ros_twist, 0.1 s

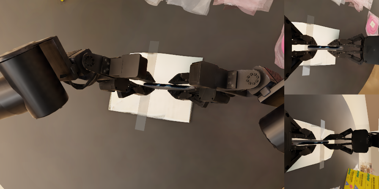R 392 -99 66, 8 79 -61, 100 -10 0, 19. L 398 -26 69, -3 -39 -92, -100 7 1, 17. Camera 292 -196 699, 12 29 -95, 4 -96 -28

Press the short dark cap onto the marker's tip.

right_twist: {linear: {x: -0.004, y: -0.032, z: 0.002}, angular: {x: 0.00, y: 0.00, z: 0.00}}
right_gripper: {position: 0.000}
left_twist: {linear: {x: 0.000, y: 0.037, z: 0.001}, angular: {x: 0.00, y: 0.00, z: 0.00}}
left_gripper: {position: 0.000}
